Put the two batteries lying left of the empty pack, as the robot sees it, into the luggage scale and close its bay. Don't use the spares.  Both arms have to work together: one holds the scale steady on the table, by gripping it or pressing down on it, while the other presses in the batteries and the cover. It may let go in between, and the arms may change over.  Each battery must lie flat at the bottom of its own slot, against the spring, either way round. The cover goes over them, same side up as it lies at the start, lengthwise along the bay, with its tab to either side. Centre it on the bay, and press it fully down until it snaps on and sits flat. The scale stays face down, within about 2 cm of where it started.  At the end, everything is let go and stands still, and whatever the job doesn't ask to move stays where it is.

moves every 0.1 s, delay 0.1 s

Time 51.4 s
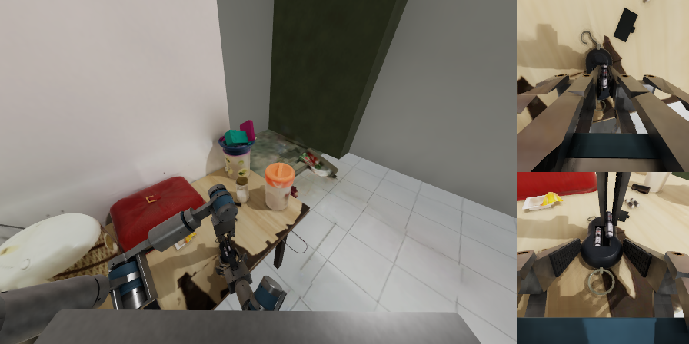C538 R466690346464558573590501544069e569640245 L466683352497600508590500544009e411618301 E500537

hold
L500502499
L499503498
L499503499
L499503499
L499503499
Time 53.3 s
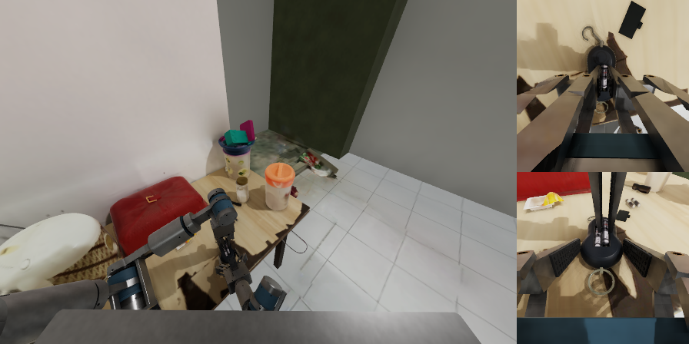C538 R466690345463558573590501544069e569640245 L465686351496600508590500545009e411620298 E500537

L501502498
hold
L501501499500500500514
L501501499500500500508
L501501499500500500506
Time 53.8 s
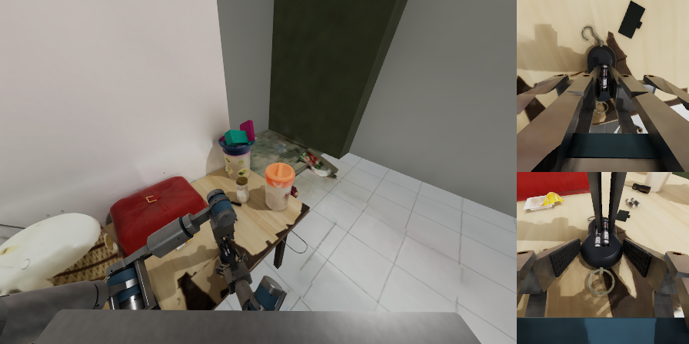C538 R466690346464558573590501544069e569640245 L465686351496600509590499544012e411621298 E500537

L501501499
L501501498
L501501499
L501497499
L501493499
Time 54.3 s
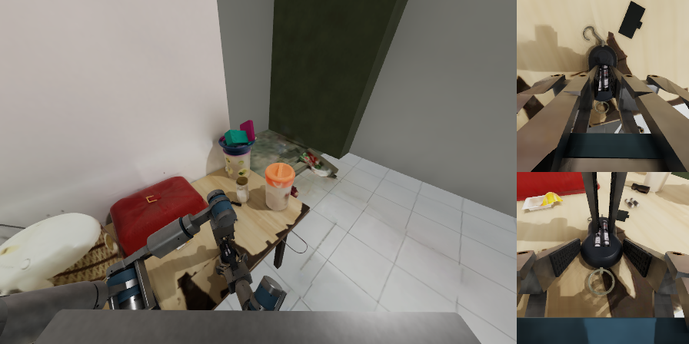C538 R467690346464558573590501544069e569640245 L465686351497600509590499544014e411620298 E500537

L500492500497501499500
L499491501495501498500
L497493504495500497500
L497497505495500497500
L499499503497500499485
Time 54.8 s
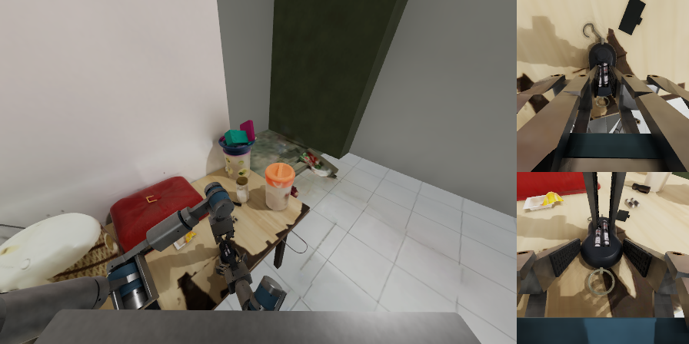C538 R466690345464558573590501544069e569640245 L465683350500600501590500543014e411618300 E500537

L500500501499500500485
L500500500500500500495
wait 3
L500502500
L499504500
L499504500
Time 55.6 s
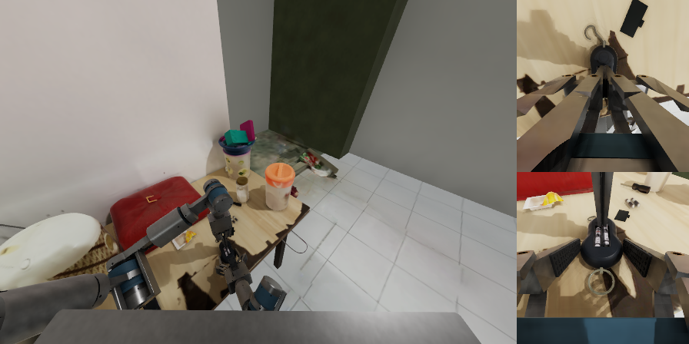C538 R466690345464558573590501544069e569640245 L464683351500600500590500543000e411617301 E500537

L501503499e494498502
L502502497e494499502
L500502498
L500503498
L501502497
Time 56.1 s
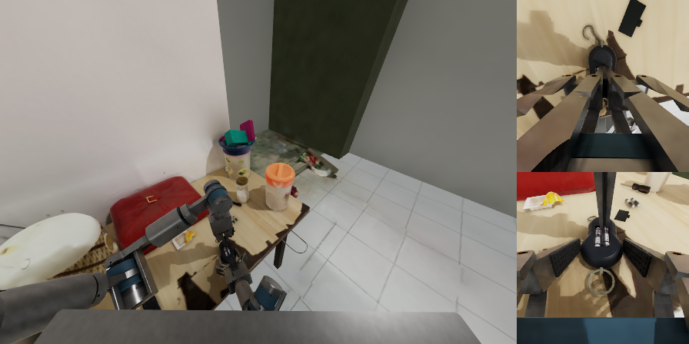C538 R466690345464558573590501544069e569640245 L465684351501600501590499543000e410617301 E500537

L501503497
L501503497
L501502497
L501502497
L501503498
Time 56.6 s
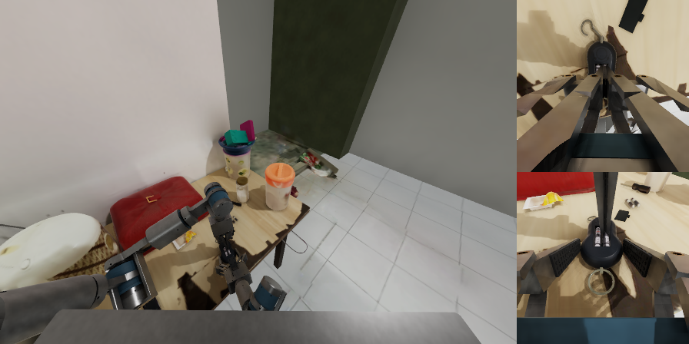C538 R466690345464558573590501544069e569640245 L465685350501600500590499543000e410618301 E500537

L501503498
L501502499
L500503500
L500504500
L500503500
L500501500
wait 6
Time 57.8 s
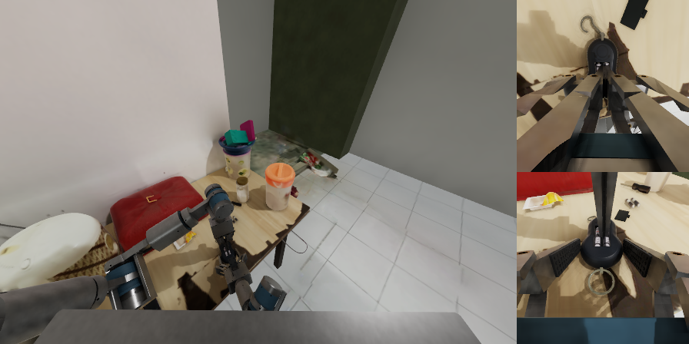C538 R466690346464558573590501544069e569640245 L466686349501600500590499543000e410618300 E500537

hold
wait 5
L500498499
L500494499
L500490500500500500540
L500488500500500500540
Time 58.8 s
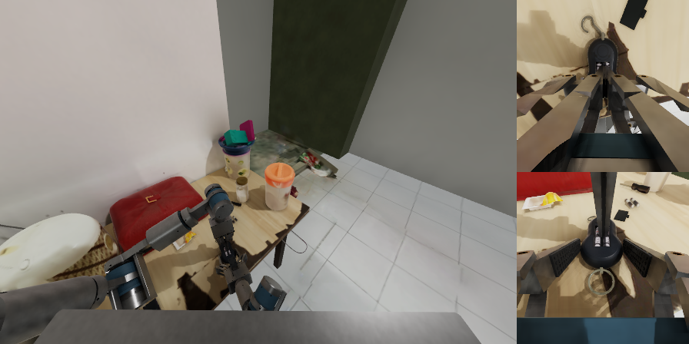C538 R466690346464558573590501544069e569640245 L465686348500600500590500543004e410618300 E500537

L500488500500500500537
L500488500500500500518
L500493500500500500506
L501498500
hold
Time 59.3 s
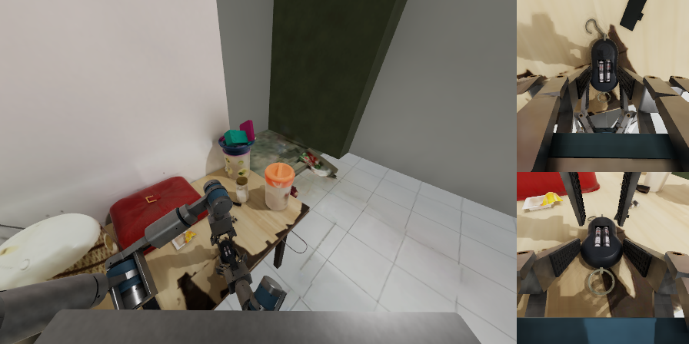C538 R466690346464558573590501544069e569640245 L465681348500600500590500543044e410617302 E500537

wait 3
L500500505e501499501
L502502516500503500500e506495505
L503504529501507499500e511489509
L503504538501510499500e515485511
L503505542501512500500e520480514
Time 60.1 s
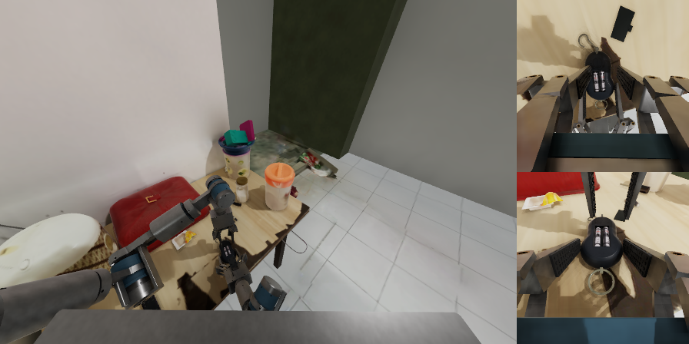C538 R466690346464558573590501544069e569640245 L465683356500600500593500535044e413613304 E500537

L504506540501514500500e521478514
L503507534500514500500e520478512
L502506526500512500500e518479510
L500506517500510500500e513485507
L501503510500507500500e509490504
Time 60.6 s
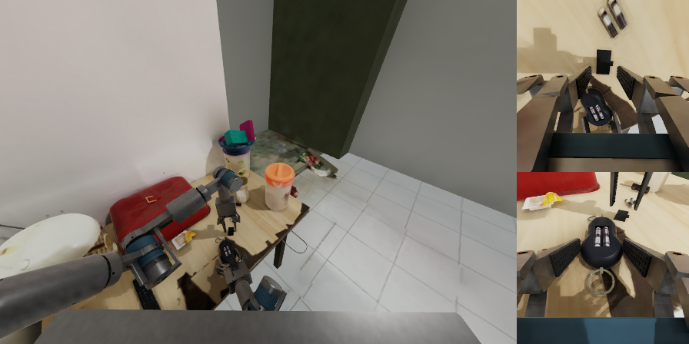C538 R466690346464558573590501544069e569640245 L466686373501600500599499511044e423604310 E500537

L501501503e504495502
hold
hold
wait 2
L500503501
L499505501
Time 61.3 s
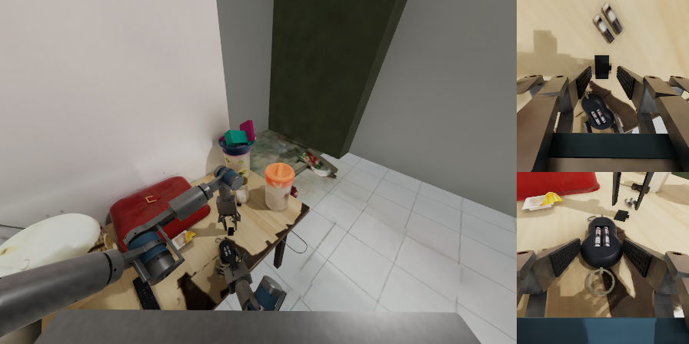C537 R466690346464558573590501544069e569640245 L467687375501600500600499507044e424601311 E500537

L499506500
L500504500e493495505
L500503500e492494506
L499504500
L500504500
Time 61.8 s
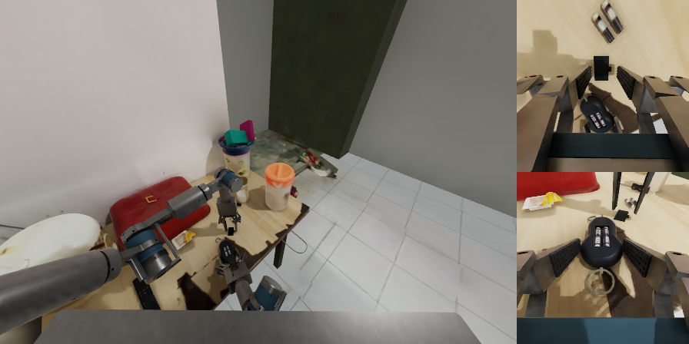C537 R466690346464558573590501544069e569640245 L467689375501600500600499507044e422600312 E500537

L500504500
L500504500500499500500
Le494494505
L500502500e492493506
L499503500
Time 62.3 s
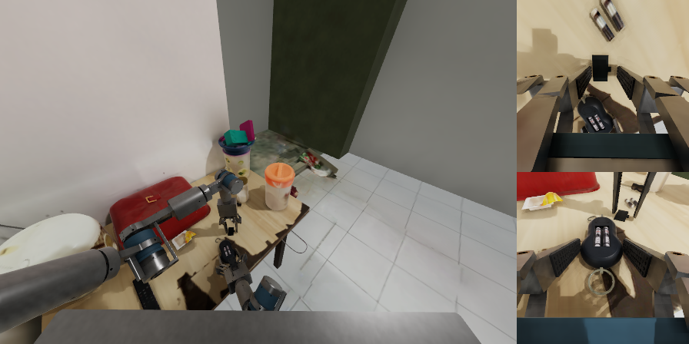C537 R466690346464558573590501544069e569640245 L467691375501600500600499508044e422600312 E500537

L499503500
L499503500
L500502500
L500503500e497494504
L500503500e497494504
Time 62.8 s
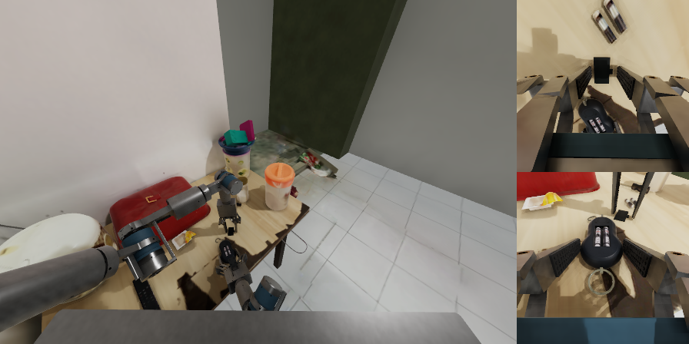C537 R466690346464558573590501544069e569640245 L467692375501600500600499508044e421599313 E500537

L500502500
L500502500
hold
hold
hold
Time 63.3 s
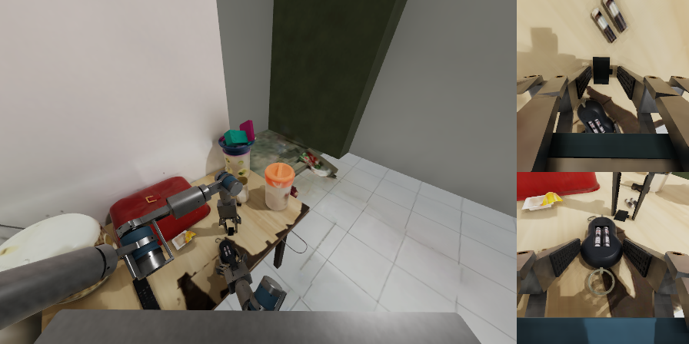C537 R466690346464558573590501544069e569640245 L467693376501600500600499508044e420598314 E500537

hold
hold
L500501500500500500492
L500501500500500500493
L500500500500500500495
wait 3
L500500500500500500490
L500500500499500500490
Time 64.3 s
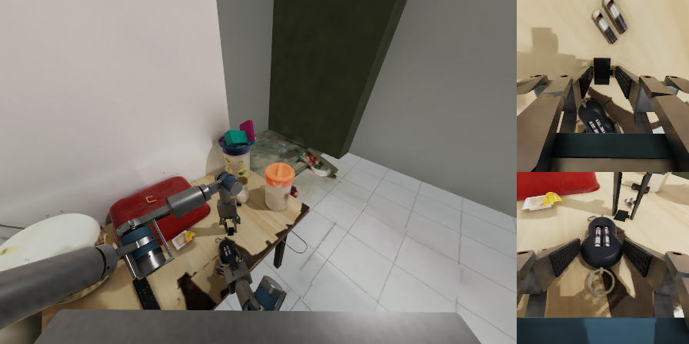C537 R466690346464558573590501544069e569640246 L467693376501600500600499508037e420598314 E500537

L500500501500500500493
hold
hold
hold
L501500500500500500506
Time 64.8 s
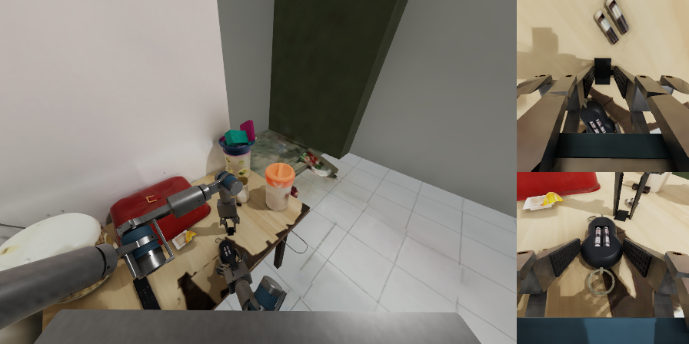C537 R466690346464558573590501544069e569640245 L467693376501600500600499508033e420597314 E500537

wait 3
L500497500
L500493500
L500491500
L500489500
L500488500
L500489500
L500489500
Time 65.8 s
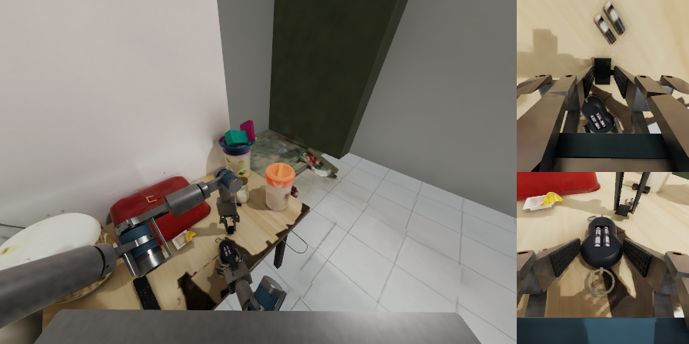C537 R466690346464558573590501544069e569640245 L467689376501600500600499508033e419597314 E500537

L500489500
L500488500
L500488500
L500493500
L500498500e497496503
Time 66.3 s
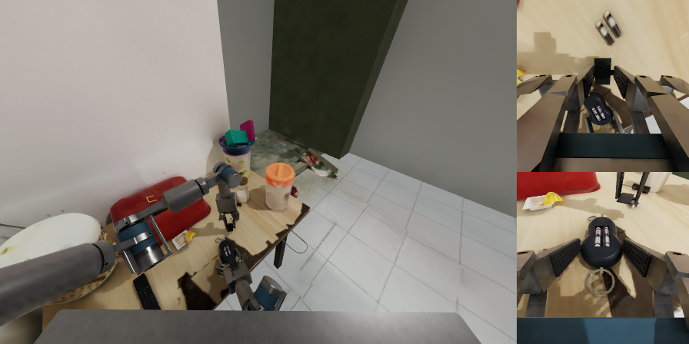C537 R466690346464558573590501544069e569640245 L467683376501600500600499507033e418595315 E500537

Le497496502
hold
hold
hold
L500500498e499501500
L501500494500497500500e495505499
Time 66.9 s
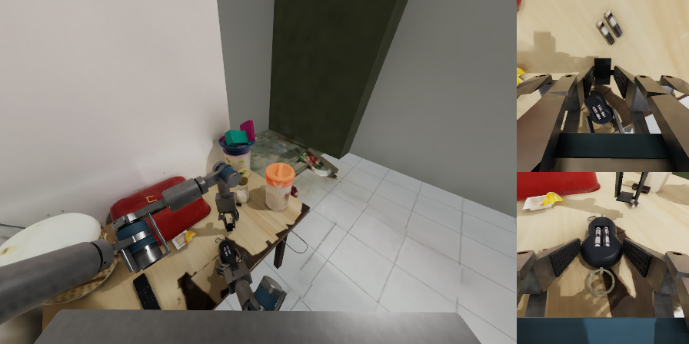C537 R466690346464558573590501544069e569640245 L467682376501600500600499508033e417595316 E500537

L501501488500493500500e491509497
L501501481500491500500e487514495
L501501475500490500500e485517493
L500502471500489500500e483518491
L499502467500489500500e482518490
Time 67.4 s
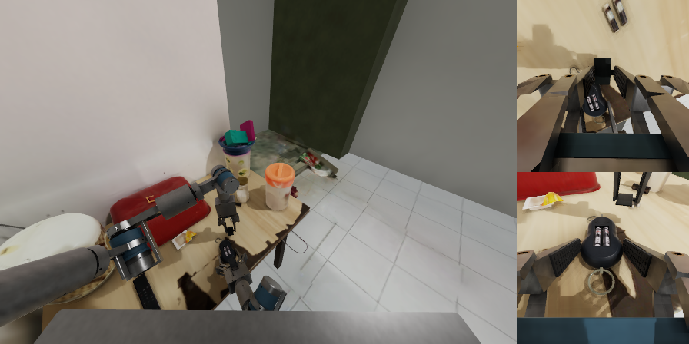C538 R466690346464558573590501544069e569640245 L468681368501600501597498524033e411600313 E500537

L498502464500489500500e483517490
L497502464499490501500e484516490
L497501468499492501500e487513491
L498501475500494500500e489510492
L499500485e492506495
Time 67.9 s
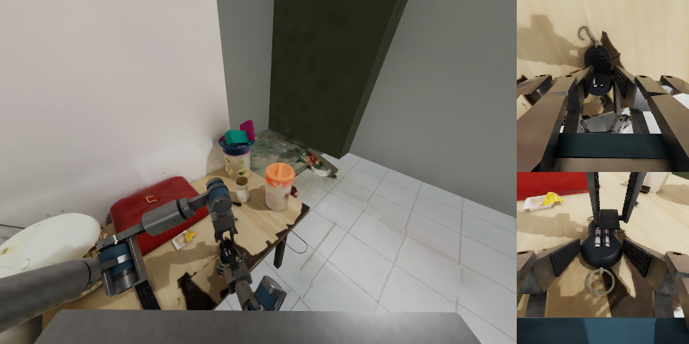C538 R466690346464558573590501544069e569640245 L467682351501600501590499543033e404608309 E500537

L499501494e497502498
hold
hold
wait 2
L499501499
L499503499
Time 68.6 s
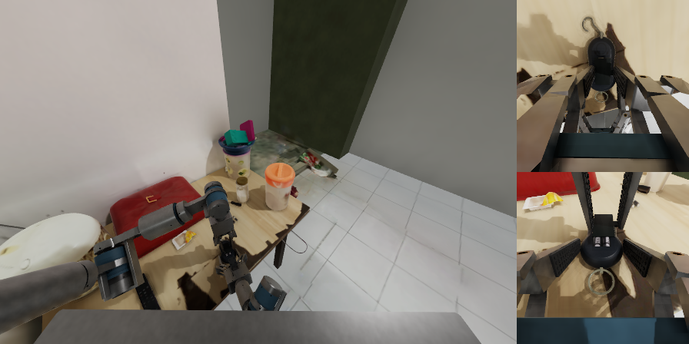C538 R466690346464558573590501544069e569640245 L466682348501600501590499544033e402610307 E500537

L500503500e509513490
L500503499e511516488
L501504499
L500503499
L499502499499500500500
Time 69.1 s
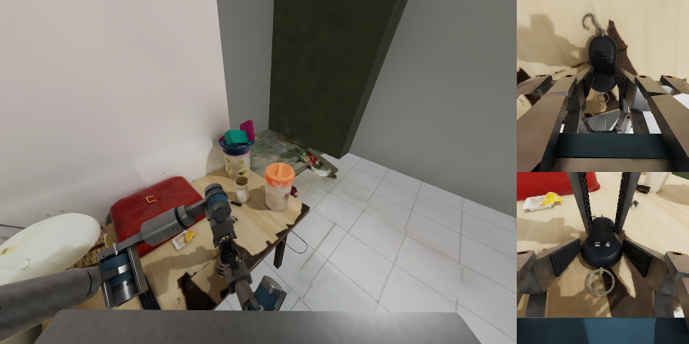C538 R466690346464558573590501544069e569640245 L466684347500600501590499543033e405614304 E500537

L499503499e508510491
L499504499e509512489
L500503498
L500503499
L500503500
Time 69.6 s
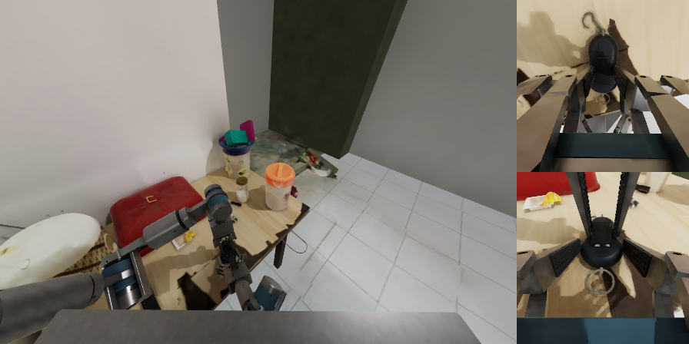C538 R466690346464558573590501544069e569640245 L466685347501600501590499544033e407617302 E500537

hold
Le502504496
Le502504496
hold
hold
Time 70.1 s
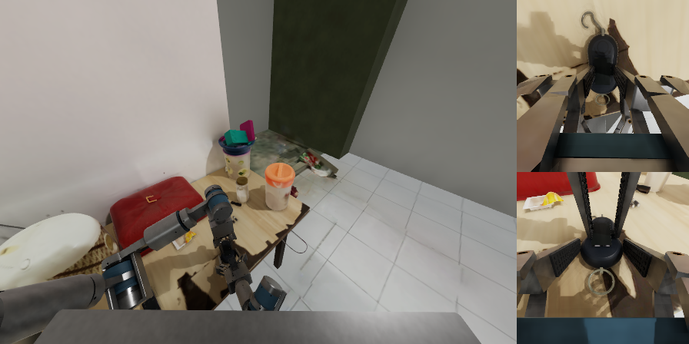C538 R466690345464558573590501544069e569640245 L466686347501600501590499544033e408617301 E500537

hold
L500501500
hold
L499502500
L500502500
L500502500
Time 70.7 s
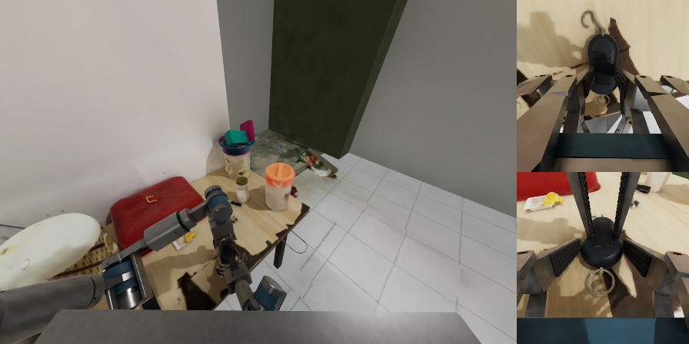C538 R466690345464558573590501544069e569640245 L466686347501600501590499544033e408618301 E500537

Le503505494
Le503505495
hold
hold
hold
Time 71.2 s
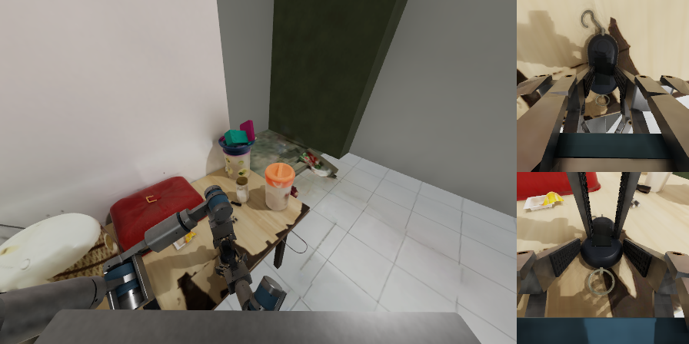C538 R466690345464558573590501544069e569640245 L466686347501600500590499544033e409619300 E500537

hold
L500501500500499499514
L500501500500500499510
L500500499500500500506
L500500499
